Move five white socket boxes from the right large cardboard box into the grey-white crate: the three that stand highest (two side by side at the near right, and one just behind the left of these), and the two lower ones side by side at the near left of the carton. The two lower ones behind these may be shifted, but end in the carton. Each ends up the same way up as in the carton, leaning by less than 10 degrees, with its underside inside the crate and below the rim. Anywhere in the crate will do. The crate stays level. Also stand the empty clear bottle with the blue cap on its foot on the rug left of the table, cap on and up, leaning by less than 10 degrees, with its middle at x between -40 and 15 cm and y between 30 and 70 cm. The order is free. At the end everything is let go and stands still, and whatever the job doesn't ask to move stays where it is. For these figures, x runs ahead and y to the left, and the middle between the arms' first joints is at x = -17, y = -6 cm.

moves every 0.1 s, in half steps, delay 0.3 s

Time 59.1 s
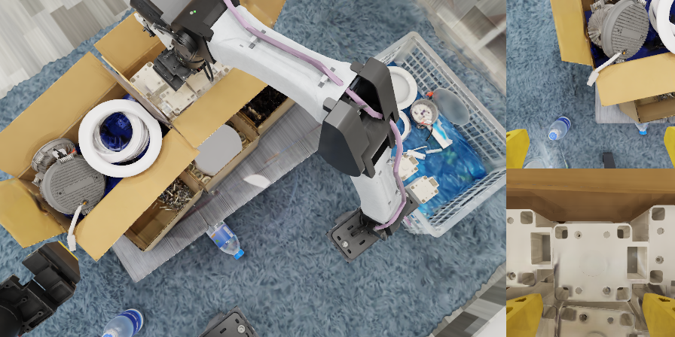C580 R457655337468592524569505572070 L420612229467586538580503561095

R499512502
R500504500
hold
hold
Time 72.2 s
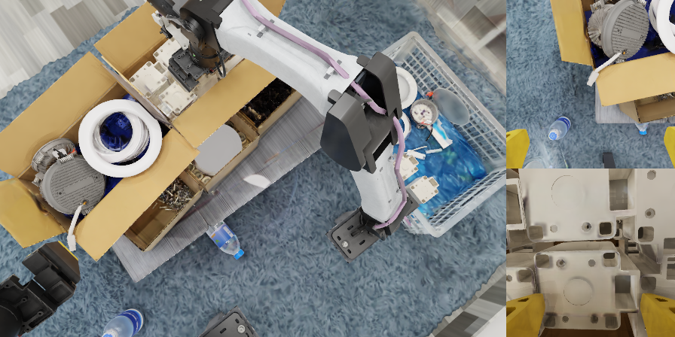C580 R464658335474596512572511569068 L420612229467586538580503561095

R485450504517494507500
R489452505515496506500
R493452503513496506500
R493454500511496505500
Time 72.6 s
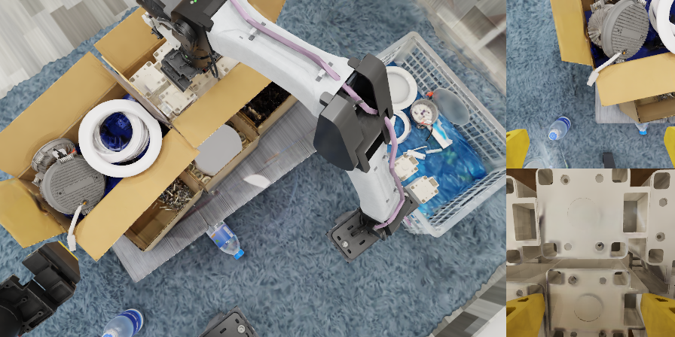C580 R461657335473595515569508572068 L420612229467586538580503561095

R493454500511496505500
R493454500511498505500
R496458499508498506500
R500466497505498503500
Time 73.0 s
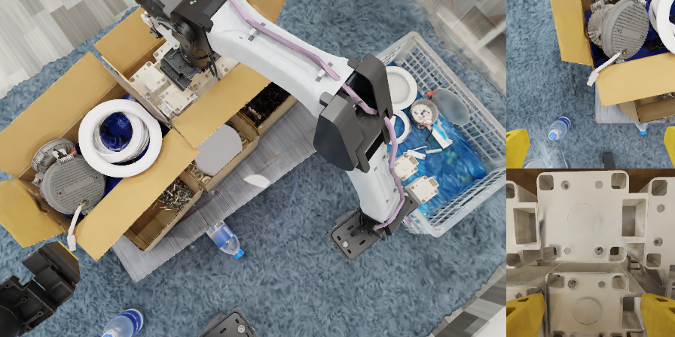C580 R460657336473595517569507572068 L420612229467586538580503561095

R504472498
R507474497
R505480496
R504484498
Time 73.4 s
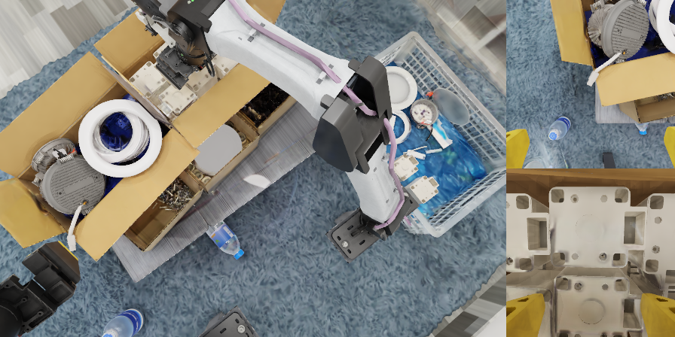C580 R459655336472594519568506573068 L420612229467586538580503561095

R503490500
hold
hold
hold
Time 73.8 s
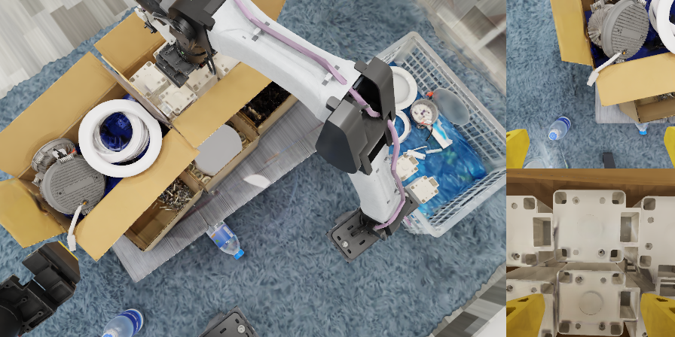C580 R459652336471594520568505573068 L420612229467586538580503561095

hold
R490508507500502500500
R484516513
R476524520500504500500
R475546522498506496500
R482566515493506493500
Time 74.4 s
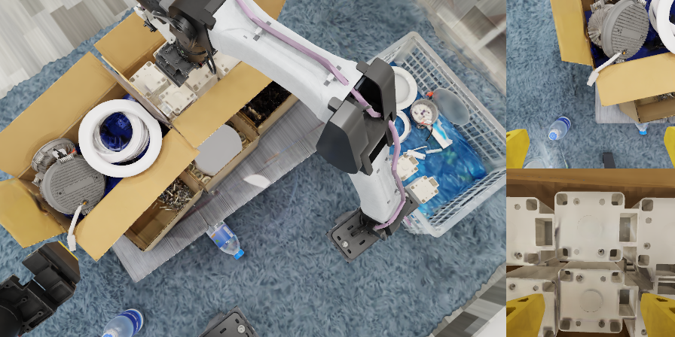C580 R459651336471593520568505573068 L420612229467586538580503561095

R490574507493504490500
R495566504493504493500
R496562502495504494500
R497562500495504494500
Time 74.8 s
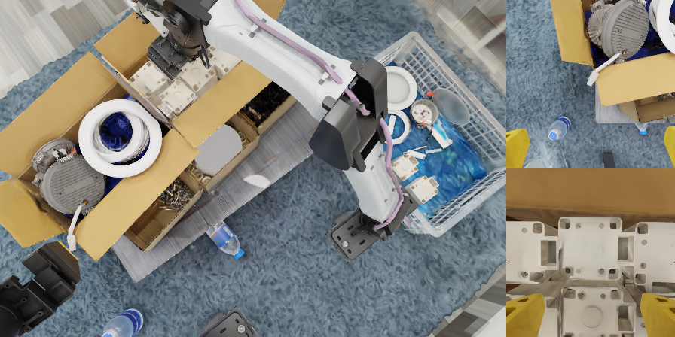C580 R456649339468592523568505573068 L420612229467586538580503561095

R501558498496504495500
R501550498496504495500
R501540498
R498524499
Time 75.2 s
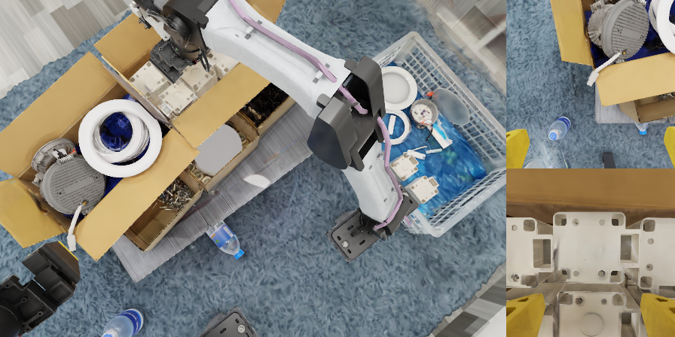C580 R456652339469593522568505573068 L420612229467586538580503561095

R498522499
R500524497
R500522497
R500520497
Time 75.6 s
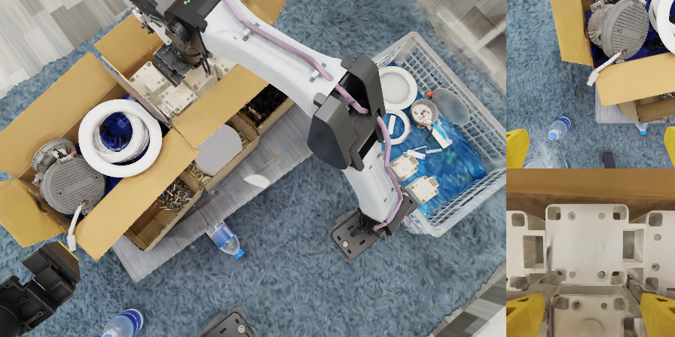C580 R457656339471593521569505573068 L420612229467586538580503561095

R498518499
R500518497
R500514497
R497508498
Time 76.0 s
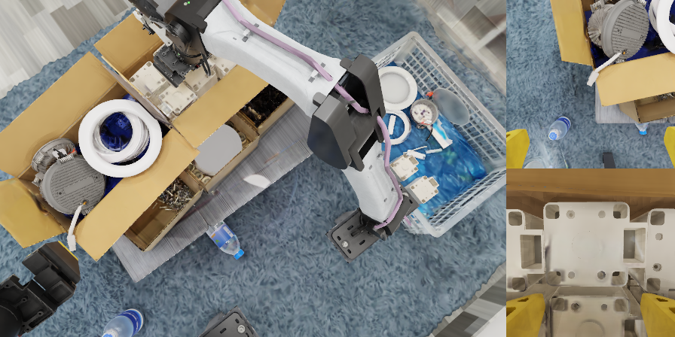C580 R457657339471593521569505572068 L420612229467586538580503561095

hold
hold
hold
R502502501500500500460
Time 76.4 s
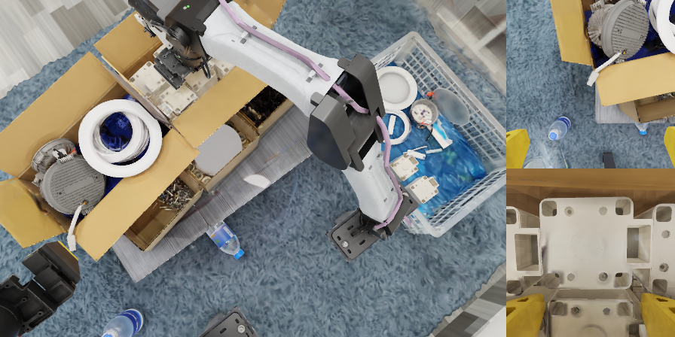C580 R457659338472594521570505572068 L420612229467586538580503561095

R502502501500500500460
R502502501500498500460
R502502501500498500460
R502502501500500500460
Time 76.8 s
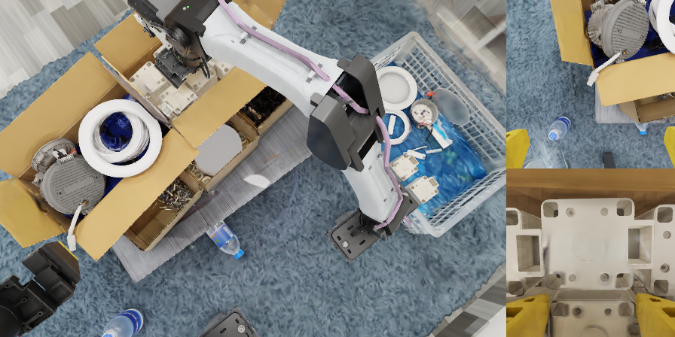C580 R456659338472594521570505572060 L420612229467586538580503561095

hold
hold
hold
hold
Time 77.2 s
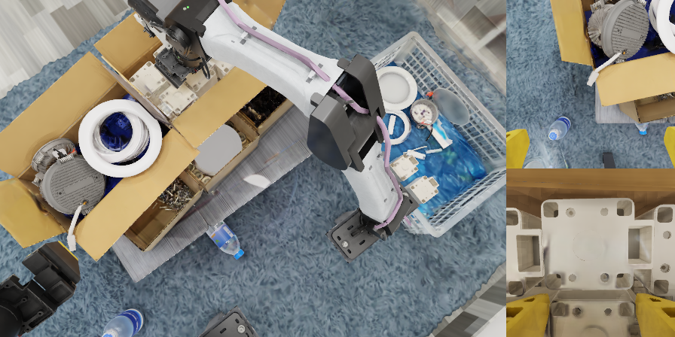C580 R456659338472593521570505572060 L420612229467586538580503561095

R500486500502500504490
R501468498504500505490
R502438497509500511490
R504408498513500516490
R509366494517500524490
R510338493522498531490
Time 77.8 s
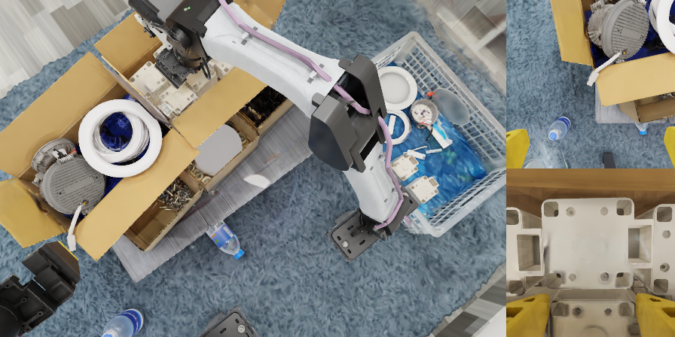C580 R457658338471593522570505572060 L420612229467586538580503561095

R538334488518496523490
R564342486510494514490
R610386487502494504490
R649422490497496498490
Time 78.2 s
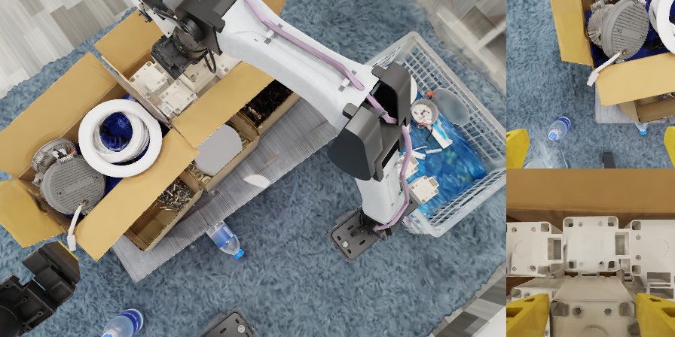C580 R457644338463589527569506572060 L420612229467586538580503561095

R676464483495496494490
R675484477493494495490
R662504475497492498490
R652514475498490499490
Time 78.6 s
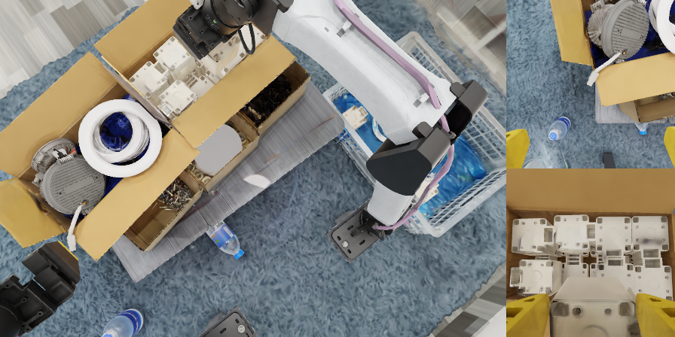C580 R475622337459585533570506572060 L420612229467586538580503561095

R647522476498488499490
R641522480500486503490
R639526480503486502490
R637532477502484501490
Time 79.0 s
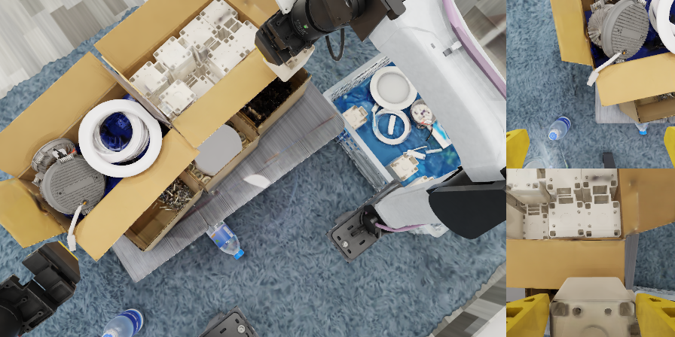C580 R506625334464588531572506569060 L420612229467586538580503561095

R633536474503484500490
R632540473502484501490
R628546468500484500490
R625548466500484500490
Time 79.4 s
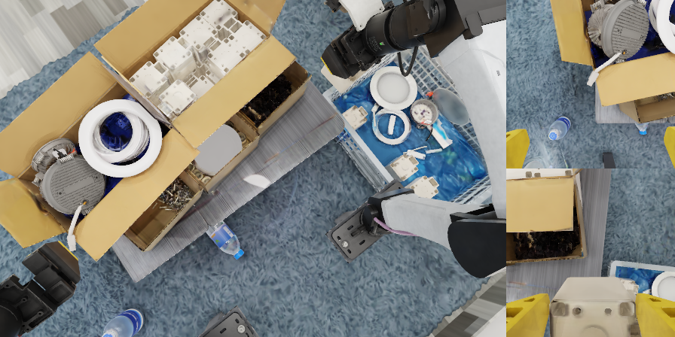C580 R534631332466589532575505566060 L420612229467586538580503561095

R623550464500484500490
R624552463500484500490
R624558463497486500490
R624566463495488504490
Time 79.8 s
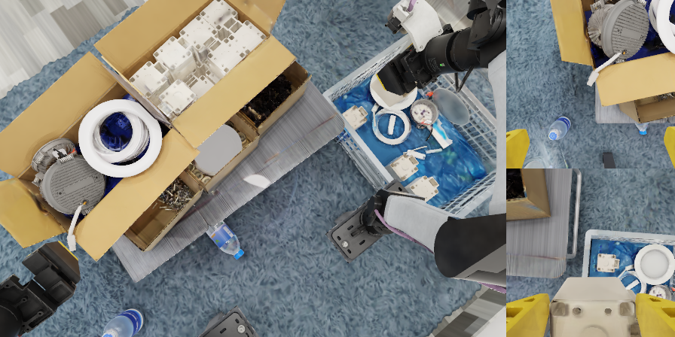C580 R560640328471590532577503563060 L420612229467586538580503561095

R624574463495488504490
R626574464497490505490
R625574466499490504490
R628576468500492503490
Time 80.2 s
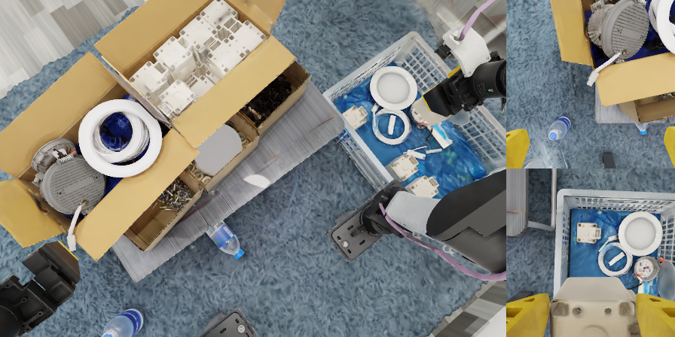C580 R585650322474592530580503561060 L420612229467586538580503561095

R628574471503492502490
R636572474504494498490
R633578474504496498490
R628584471501496498490
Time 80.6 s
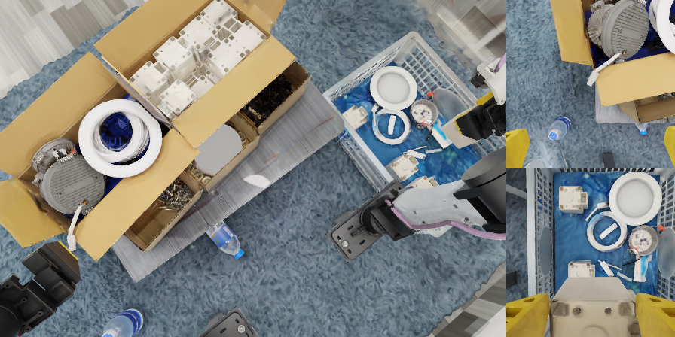C580 R605663315473593526581507558060 L420612229467586538580503561095

R610586472502498501490
R594586474502498501490
R563582483
R541580490500498503490
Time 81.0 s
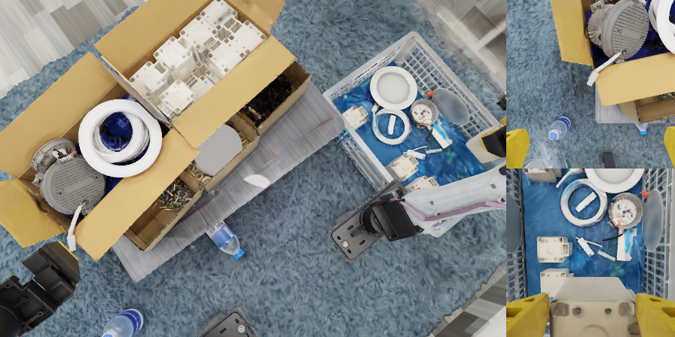C580 R630679309475593527582506556060 L420612229467586538580503561095

R518582498
R509584501
R500588500
R492592497501500508490
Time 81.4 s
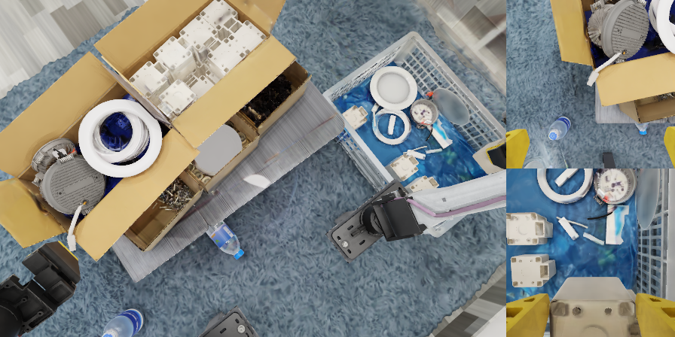C580 R640692306477593527583505556060 L420612229467586538580503561095

R488596496500500510490
R488596496501500508490
R488596496500500507490
R486594495500500507490
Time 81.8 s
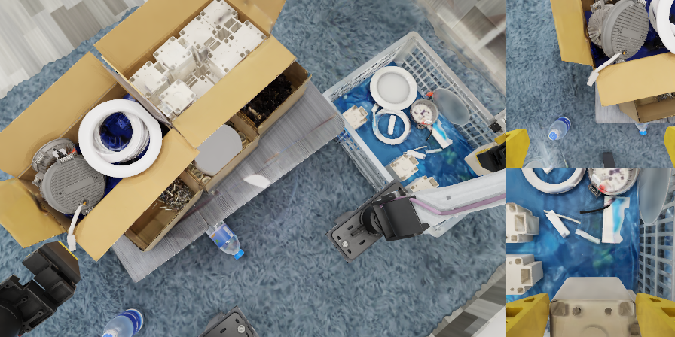C580 R642705306478594527583503556060 L420612229467586538580503561095

R486590495501500508490
R485586494501500508490
R483576493500500510490
R485566494500500510490
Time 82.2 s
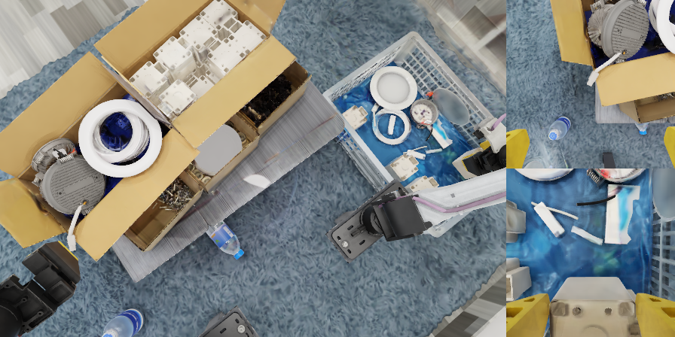C580 R642718306478594527583503556060 L420612229467586538580503561095

R486552495500500510490
R488540496501500508490
R492526497500500507490
R491518499501500508490
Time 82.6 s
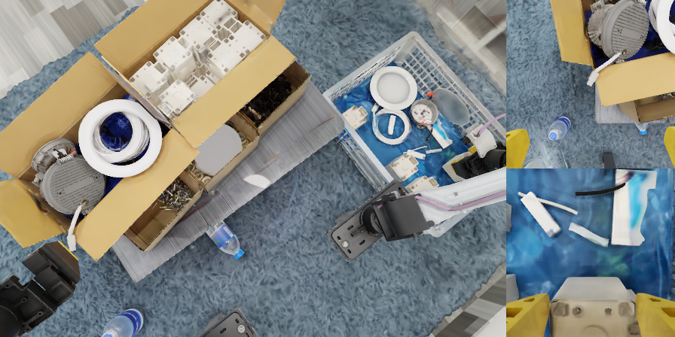C580 R641729306478594527583503556060 L420612229467586538580503561095

R488514496500500510490
R485514494499500512490
R482514495499500512490
R482516495499500512490
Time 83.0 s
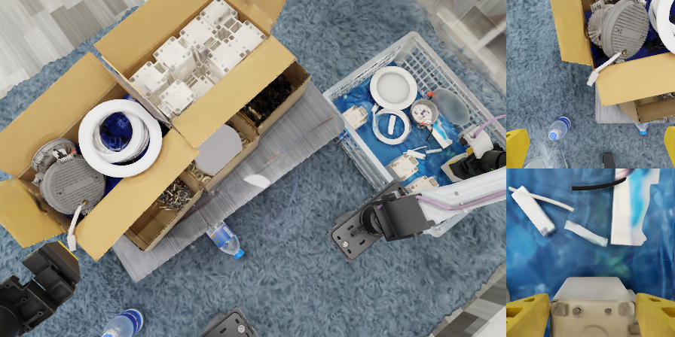C580 R642731306479594528583502556060 L420612229467586538580503561095

R480512493499500512490
R482506495500500510490
R487500498500500507490
R493496503
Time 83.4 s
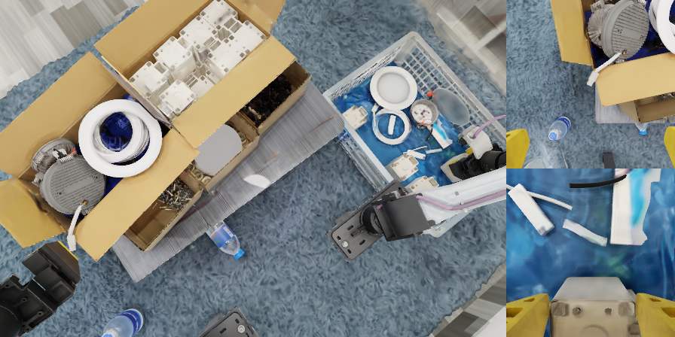C580 R642732306479594528583502556060 L420612229467586538580503561095

R497498505
R499498504
R499498504
hold
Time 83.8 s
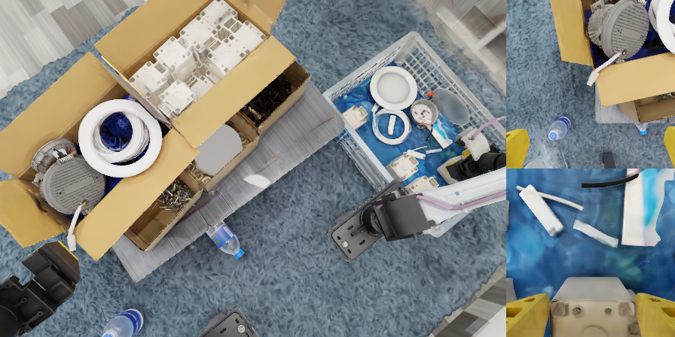C580 R640733305475593526582506556060 L420612229467586538580503561095

hold
hold
R500500500500500500521
R500500500500500500520
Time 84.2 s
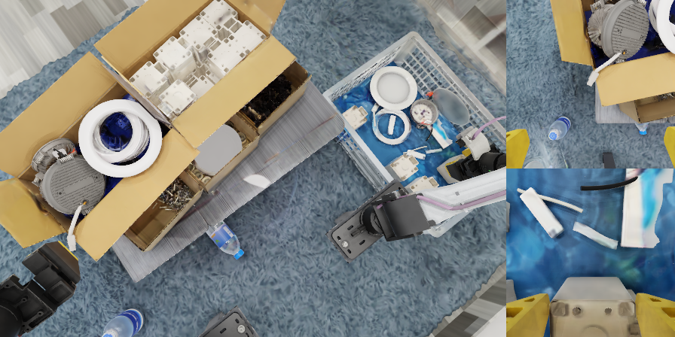C580 R640733305475593527582506556060 L420612229467586538580503561095

R500500500500500500518
hold
hold
hold
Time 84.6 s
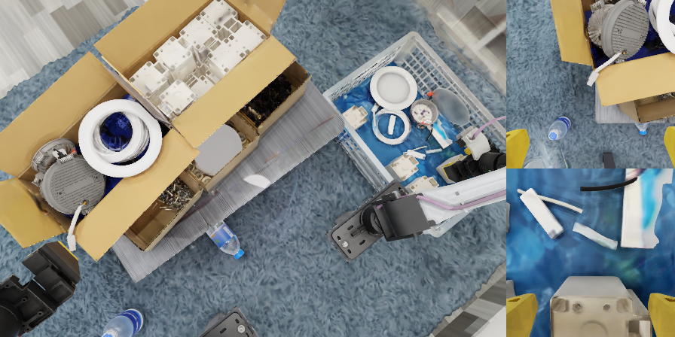C580 R640733305474593527582506556078 L420612229467586538580503561095

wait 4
R500486500
R502470501
R504442501501500498500
R508414503
R507380505502502494500
R498358506501504496500
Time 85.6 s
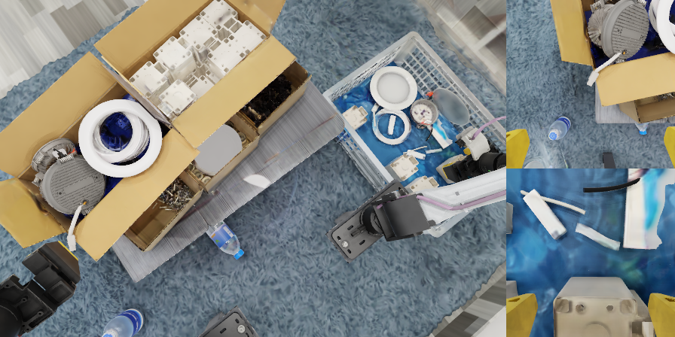C580 R639732305473592527582508556078 L420612229467586538580503561095

R459352513497506500500
R420354519493506507500
R383362527489504512500
R369368533488502514500
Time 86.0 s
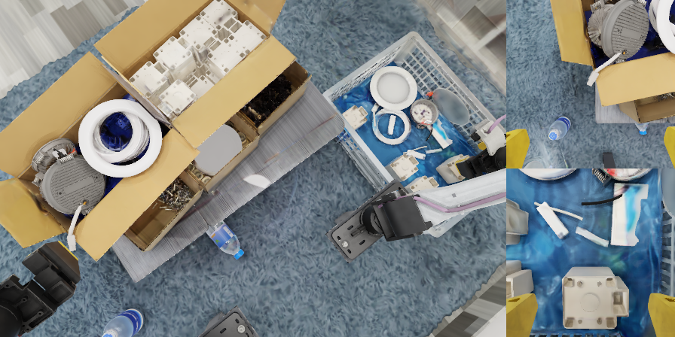C580 R641717306476593528583504556078 L420612229467586538580503561095

R366376527486504512500
R363380523486506512500
R357386519484508513500
R354390517482508515500
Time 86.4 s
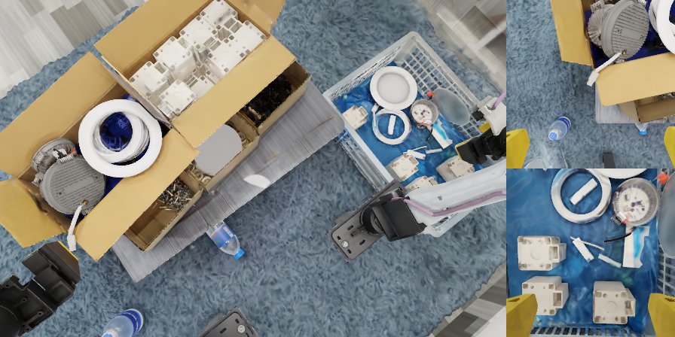C580 R628697311473593526582508557078 L420612229467586538580503561095

R350394514481510516500
R347398512480510518500
R344402510478510517500
R344402512480512518500
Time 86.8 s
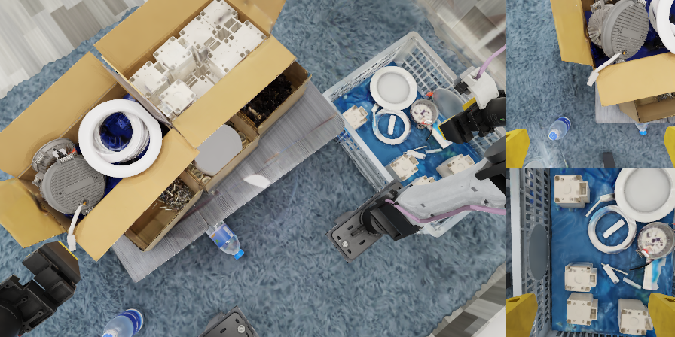C580 R603676318469593520580514559078 L420612229467586538580503561095

R348400515482512515500
R348400515482512515500
R344406512482512515500
R344410512482512515500
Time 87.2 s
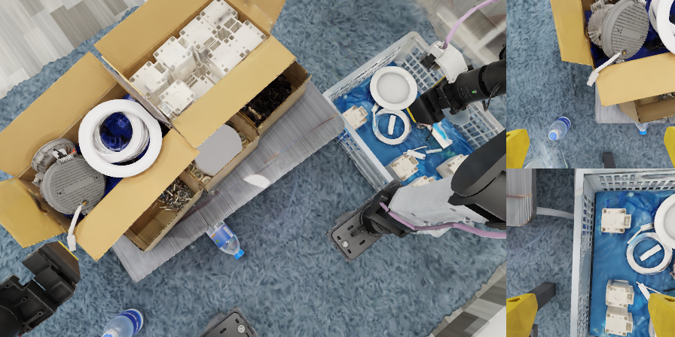C580 R581664321462592511577524559078 L420612229467586538580503561095

R344416510482512515500
R344418510484512513500
R343430511482512512500
R342440513480512511500
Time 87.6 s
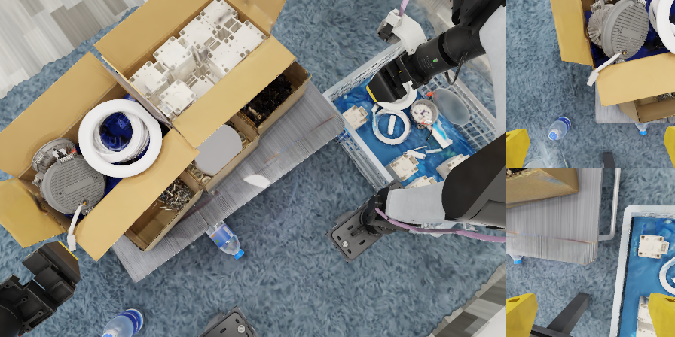C580 R552649325456590501572535560078 L420612229467586538580503561095

R340450515482510512500
R338454515485510511500
R335462516488510511500
R333466514489508509500
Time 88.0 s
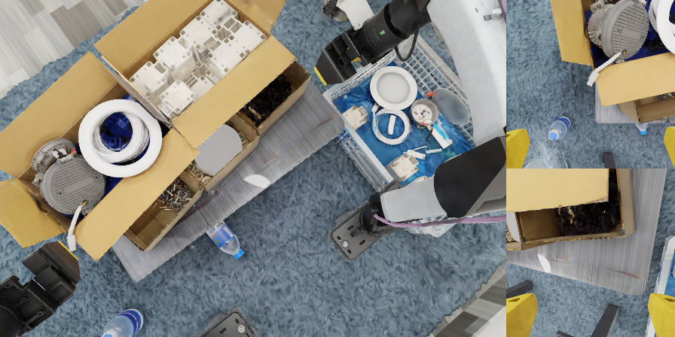C580 R528639326452588494569542559078 L420612229467586538580503561095

R330480515490508510500
R329488514492508511500
R333506512495506511500
R333516512499504512500
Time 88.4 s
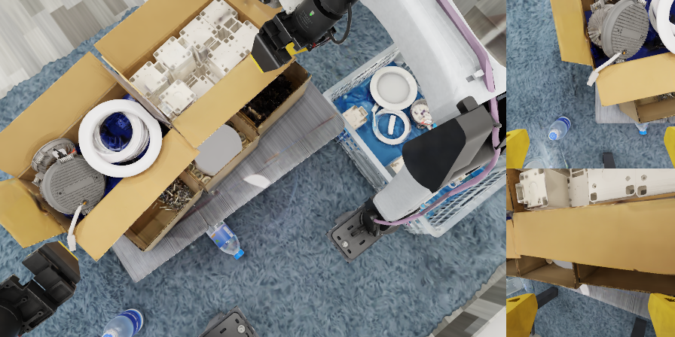C580 R497634327449585484566550556078 L420612229467586538580503561095

R350532511501504513500
R367542511504502512500
R399548514505504513500
R418546518510502514500
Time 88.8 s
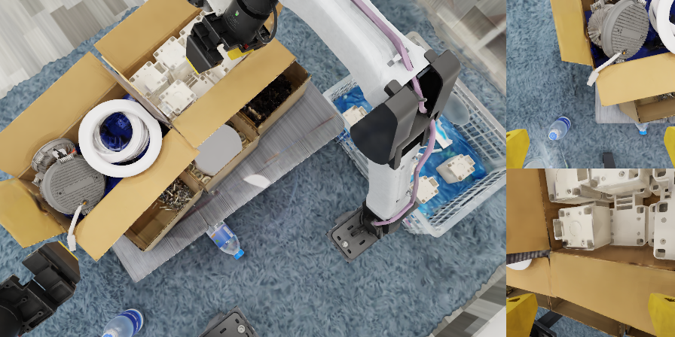C580 R471637326449583478564554554078 L420612229467586538580503561095

R443536518511504515500
R460534518511502512500
R470522518510502510500
R475502519512502511500
